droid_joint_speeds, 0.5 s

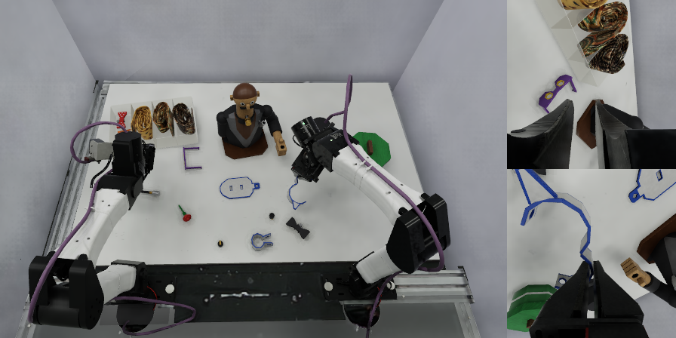R joints 30 86 72 -55 13 63, 292 -147 138, 42 -3 -91, 53 82 22, 4. L joints -6 65 42 -11 -18 -81, 359 290 162, 81 23 -54, 58 -21 78, 21. Camera -170 17 962, 50 -3 -87, -2 -100 3

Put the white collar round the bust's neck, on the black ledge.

[0.38, 0.25, 0.44, -0.20, 0.23, 0.54, 1.00, -0.32, -0.40, -0.26, 0.01, 0.08, 0.07, 0.76]
